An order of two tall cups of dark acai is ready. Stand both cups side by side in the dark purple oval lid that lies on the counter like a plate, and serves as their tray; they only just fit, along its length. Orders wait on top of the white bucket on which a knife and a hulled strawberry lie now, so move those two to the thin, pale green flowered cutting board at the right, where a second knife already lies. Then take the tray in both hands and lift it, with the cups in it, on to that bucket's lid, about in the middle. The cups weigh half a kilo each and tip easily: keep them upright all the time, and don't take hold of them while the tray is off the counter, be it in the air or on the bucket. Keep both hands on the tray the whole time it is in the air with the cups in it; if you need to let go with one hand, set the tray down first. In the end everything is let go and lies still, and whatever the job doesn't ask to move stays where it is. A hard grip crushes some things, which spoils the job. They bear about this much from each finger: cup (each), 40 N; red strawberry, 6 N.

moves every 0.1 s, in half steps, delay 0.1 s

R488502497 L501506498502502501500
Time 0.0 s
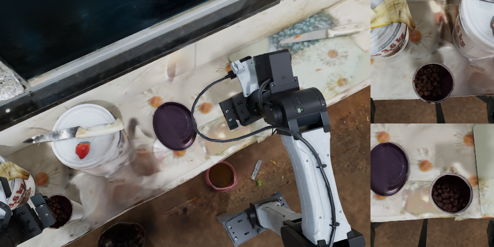C572 R537670319480589541589499546098 L415668255479587544590499544098

R477504493504502502500 L500510496504506502500
R450508485505504503495 L499522493510512502500
R432510476509506504495 L499520493519518507500
R441500481511508505500 L499512497521518508500
R443498484514514509494 L500508504524522509500
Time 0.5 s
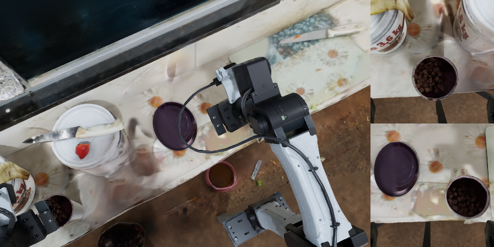C572 R527672316478588541587499549094 L416675252482588544591498542098

R440498487514518507494 L497512507527526508500
R426504483514516507500 L496522503527528508500
R445500490512516508500 L498510508525526508500
R449500496514520509495 L501506512528528511500
R444502496514520507495 L501510512530530512500
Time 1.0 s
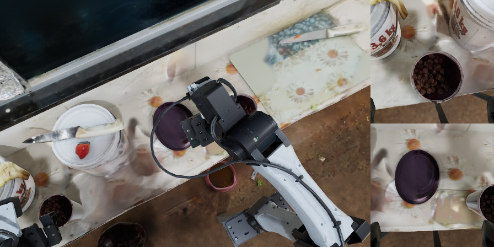C572 R513674311476585546588499547087 L415681249486583554595495532098

R426506487514516507500 L503520504530530512500
R443506493511516505500 L503508508526528510500
R445508498511518505494 L502506510528530511500
R442508497513520506494 L501510507528530511500
R425508486514516507500 L504522502531532510500
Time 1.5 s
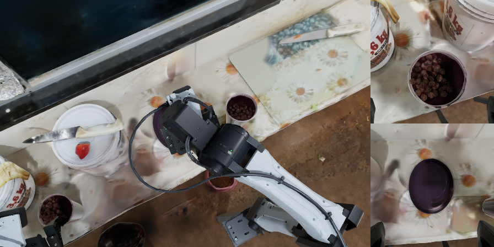C572 R500675307476582552590499543080 L414688247491577564598495521098

R442506492513516506500 L506510505526528510500
R444504498514516507495 L507506508527530513500
R439498498516518508495 L506506505529530514500
R423498490516516508500 L504520500531530510500
R436494494514514507500 L505512503525526508500
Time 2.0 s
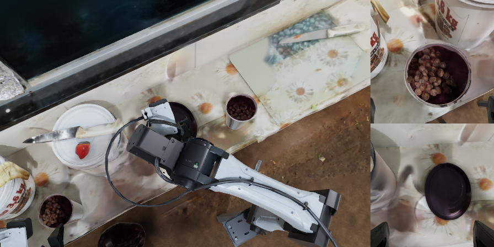C572 R486679302477579557592498540074 L414695244497569572600496508098

R440490496515514510494 L506508505525526508500
R438488495517516510494 L508504506524524509500
R422488487519514511500 L508512502525524508500
R437492492516512508500 L507508503522520506500
R439496493514514507495 L506500505520516505500
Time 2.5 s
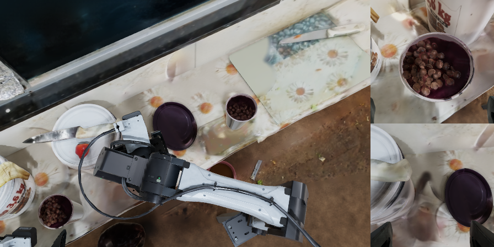C572 R471681298476574563593499537068 L414700242504563577600498496098

R439492493516514508495 L510494507518514504500
R423490486518514509500 L511494505517512501500
R443496489515512505500 L511496505514508498500
R445500490514512502494 L511494505513506495500
R446498492516514503494 L513492506512504494500
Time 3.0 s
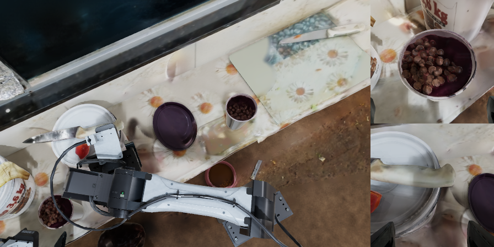C572 R456683294476569568594501533061 L413702242507560580599502490098

R435496487518512504500 L511490505512502494500
R449502487515510501500 L511490505512502494500
R463504489514510498500 L511490505510502494500
R471500495512512497500 L511492505509502495500
R473496496514510498500 L507494503506500496500
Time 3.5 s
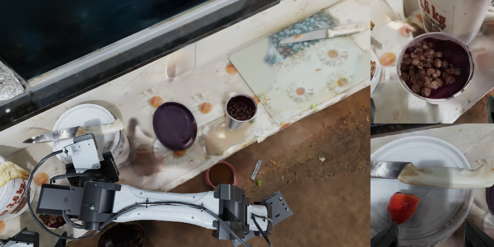C572 R444684290475565572595503530058 L414701243508558581599502489098

R478500496512508497500 L504496502
R486504496512508494500
R490502498510506494500
R492500498510506494495
R495502497510506494495
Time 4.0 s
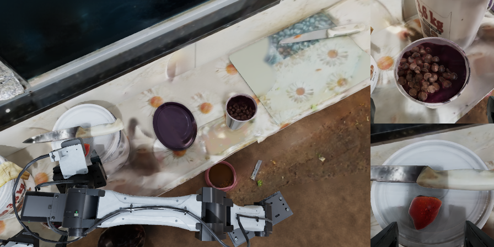C572 R437684289476562575596504527056 L415701243509555583599501489098

R495502497510506494500
R495506497510504494500
R498506499510504494500
R504504502508504493500
R505500503508504493500
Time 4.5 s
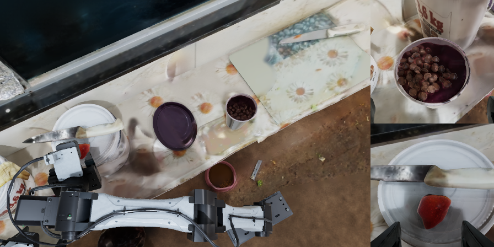C572 R435685288477561576596504526053 L415701243509555583599501489098

R507498503508504493500
R508502502508504493500
R508504502508504493500
R506504501507502494500
R504502502
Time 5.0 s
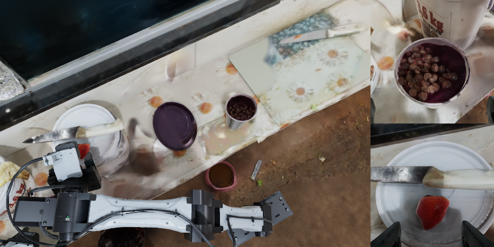C572 R435685288479560577597502525053 L415701243508555583599501489098

R504498502
hold
hold
hold
hold
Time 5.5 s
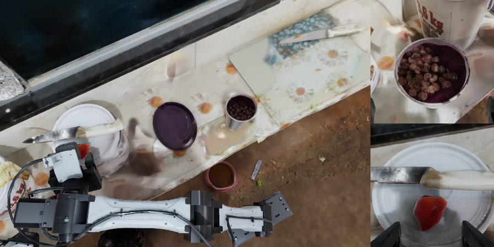C572 R435685288480559578597500525053 L415701243508555583599501489098

R498494499
R498492499
R498492499
R496494503497502505500
R497498505497504507500
R495506511494512513500
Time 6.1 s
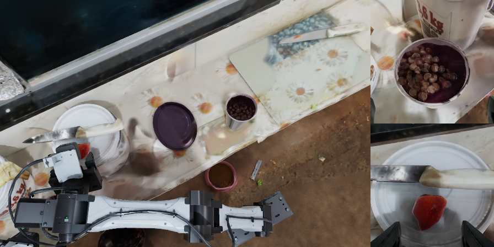C572 R435686288480559578597500524053 L415701243508555583599501489098

R491514518494518517500
R489524523491522520500
R491542529490526517500
R493552534490526513500
R494554535490524511500
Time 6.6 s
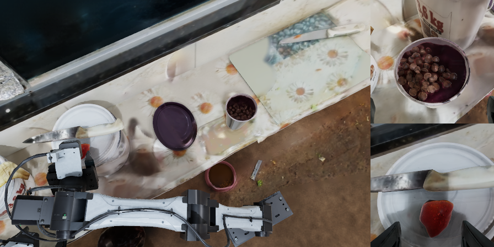C572 R433687291481559579598513513053 L415701243508556583599501489098

R497550530492518507500
R498546528494512504500
R496540522495508502500
R496538518494506499500
R497528512496504500500
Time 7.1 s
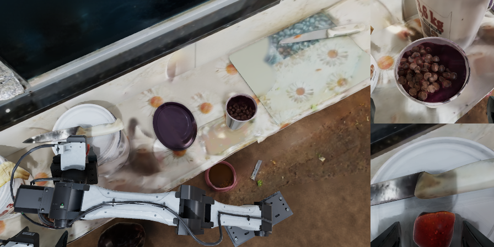C572 R433692295485559579598517505053 L415701243508556583599501489098

R496526509
R497526507
R499526506495502496500
R499526506495502496500
R499526506495502496500
R499524506495502496480
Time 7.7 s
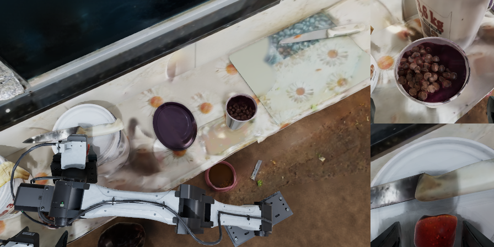C572 R433693296486559579598518504053 L415701243508556583599501489098

R500516504495500497480
R500506500498500499490
hold
hold
hold
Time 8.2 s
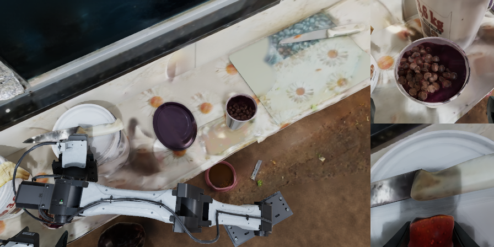C572 R433696296487561578598517504034 L415701243508556583599501489098

R504490500
R507484499
R520464500499496502500
R530446501499492502500
R539438503500492500500
R536432504501492503500
R523440502504494506500
R515456501505494504500
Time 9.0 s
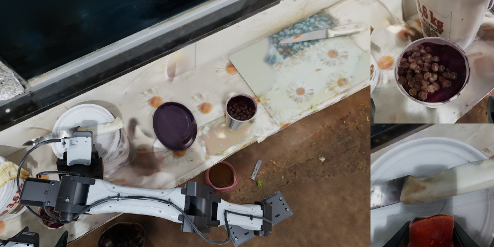C572 R438691296486563577599515506034 L415701243508556583599501489098

R506466501505496504500
R504468502505496504500
R504466502504498506500
R504466502504498506500
R506468501504500506500
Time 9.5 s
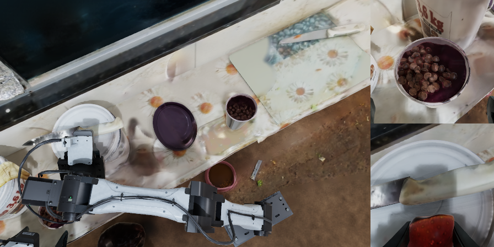C572 R438691296485563576599515508034 L415701243508556583599501489098

R506472501504500506500
R504482502
R502494501
R499504502
R499506502
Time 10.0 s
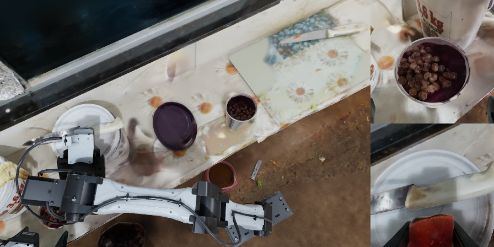C572 R438686296482562577598518508034 L415701243508556583599501489098

R499506502
R499508502
R499508502
R498508499
R498508499
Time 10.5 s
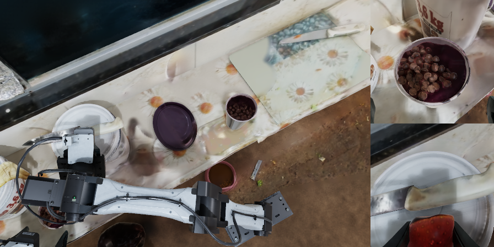C572 R439686297483561577598518508034 L415701243508556583599501489098

R498506499
R497506501
R498506499
R498506499
R498506499
R499506502
R499506502
R498506499
R498504499
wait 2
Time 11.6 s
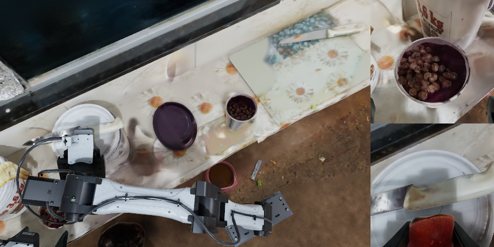C572 R438687297483561577598517508034 L415701243508556583599501489098

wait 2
R512498503
R522498506
R550496515
R572476525499500506500
R560452524500500513500
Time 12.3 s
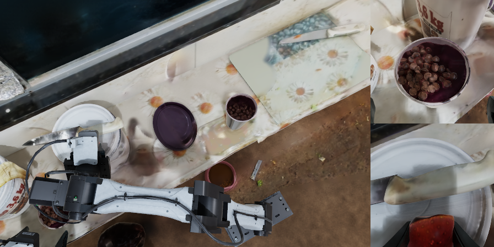C572 R445694298489563577599509507034 L415701243508556583599501489098

R557442525501500521500
R557458520500498518500
R576482523498498510500
R553480519498498510500
R552476520498498513500
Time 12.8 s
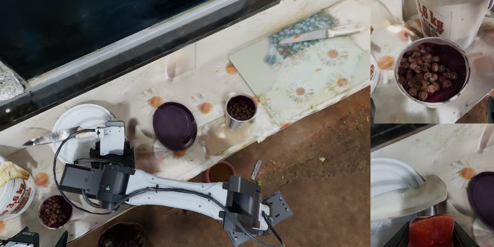C572 R458690303488561578599512505034 L415701243508556583599501489098

R558476518498496513500
R575484520498496510500
R558478518498496513500
R553476519498496513500
R556482518499494511500
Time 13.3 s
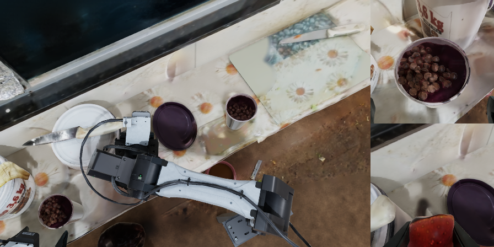C572 R472688309489561579599514504034 L415701243508556583599501489098

R572488521498494508500
R556484518498494510500
R554480517498494513500
R554484517499492511500
R568494519498492508500
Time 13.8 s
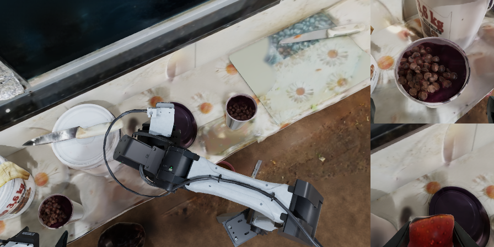C572 R485688313489561579599514503034 L415701243508556583599501489098

R552488516498494508500
R549486514499492511500
R552490516499492511500
R567498518500492509500
R550492515500492509500
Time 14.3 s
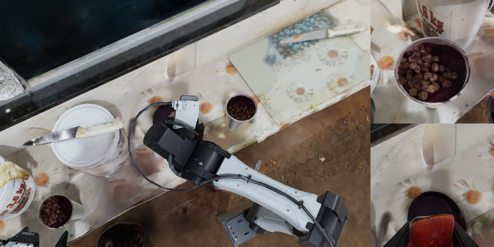C572 R500689318491562578599514501034 L415701243508556583599501489098

R542490513502490510500
R545494517502490510500
R561502520500490509500
R546496515503490508500
R540492514505488509500
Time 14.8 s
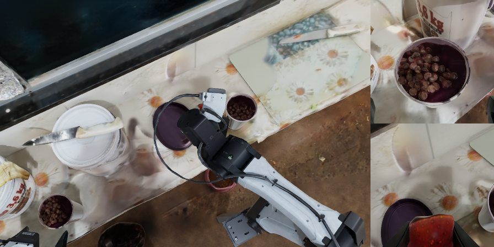C572 R516690323494563577599513497034 L415701243508556583599501489098

R539494516505486509500
R558498523505488509500
R541494517505488509500
R532492517506484510500
R534492521506484510500
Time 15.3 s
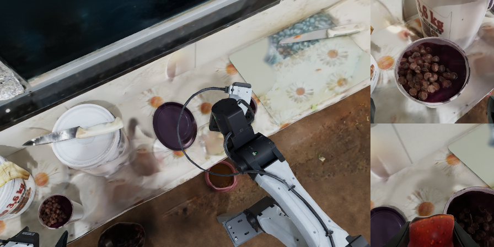C572 R530692327495564577599513495034 L415701243508556583599501489098

R552496525506486510500
R535490519509486509500
R529488518510482507500
R532488522512482508500
R553488529512486508500
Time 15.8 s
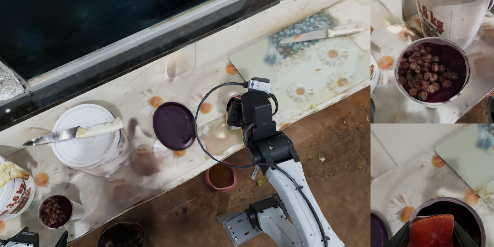C572 R544695331496566575599514494034 L415701243508556583599501489098

R535488523512486508500
R527494526511482505500
R528502529511482505500
R547508536511486505500
R529502527512486503500
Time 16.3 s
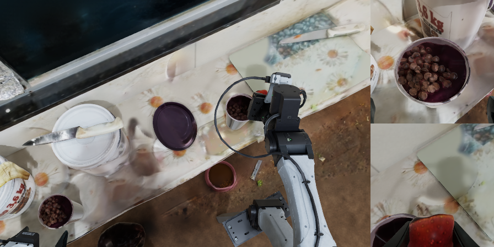C572 R560698336498567575598514490034 L415701243508556583599501489098

R519506529514486504500
R520514534516486503500
R535526539516490503500
R541538539516494503500
R533538542519494502500
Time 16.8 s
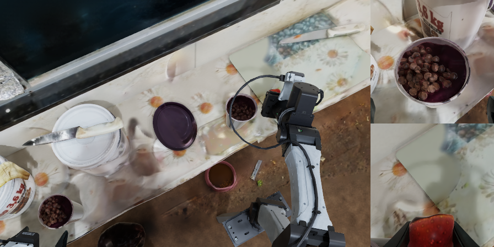C572 R569705340498568574598515489034 L415701243508556583599501489098

R530536545521496501500
R516516541521494501500
R518516542522496500500
R523518544524496500500
R530534543522498500500
